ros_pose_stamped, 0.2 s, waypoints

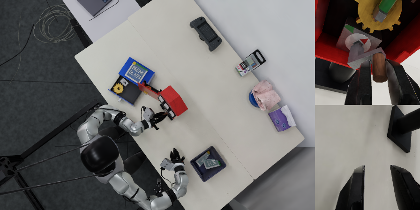R 275 -178 93, 29 77 -58, 72 22 65, 24. L 348 2 146, 96 -15 -24, -1 -87 50, 14. Camera 229 -99 1504, 9 12 -99, 80 -60 0
right_pose: {position: {x: 0.2749, y: -0.1778, z: 0.0927}, orientation: {x: -0.427, y: -0.778, z: -0.456, w: 0.066}}
right_gripper: {position: 0.0243}
left_pose: {position: {x: 0.3477, y: 0.0024, z: 0.1464}, orientation: {x: 0.772, y: 0.153, z: 0.580, w: 0.209}}
left_gripper: {position: 0.0136}

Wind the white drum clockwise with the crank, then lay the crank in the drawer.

right_pose: {position: {x: 0.2749, y: -0.1778, z: 0.0927}, orientation: {x: -0.427, y: -0.778, z: -0.455, w: 0.066}}
right_gripper: {position: 0.0245}
left_pose: {position: {x: 0.3465, y: -0.0041, z: 0.1395}, orientation: {x: 0.773, y: 0.150, z: 0.580, w: 0.208}}
left_gripper: {position: 0.0000}
